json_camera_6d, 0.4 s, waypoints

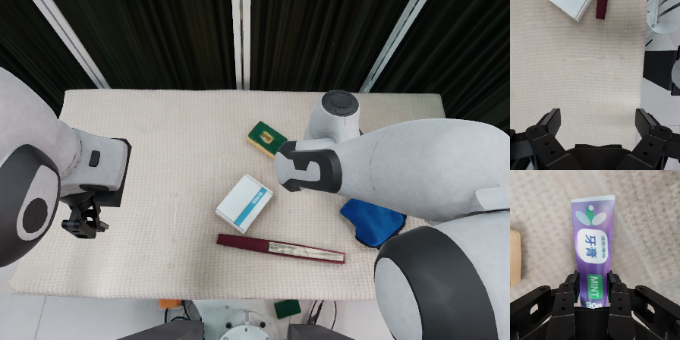R 152 -5 891, -2 37 93, 90 42 -15, 29. L -261 54 556, -4 38 93, -3 92 -38, 85. Camera 848, 2 -37 -93
{"right": {"position": [0.152, -0.005, 0.891], "rotation": [0.439, -0.831, 0.340, 0.898, 0.415, -0.145], "gripper": 0.029}, "left": {"position": [-0.261, 0.054, 0.556], "rotation": [0.999, 0.040, 0.022, -0.028, 0.925, -0.379], "gripper": 0.085}}

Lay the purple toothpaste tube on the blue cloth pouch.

{"right": {"position": [0.153, -0.020, 0.854], "rotation": [0.435, -0.833, 0.342, 0.900, 0.411, -0.143], "gripper": 0.000}, "left": {"position": [-0.261, 0.054, 0.556], "rotation": [0.999, 0.040, 0.022, -0.028, 0.925, -0.379], "gripper": 0.085}}
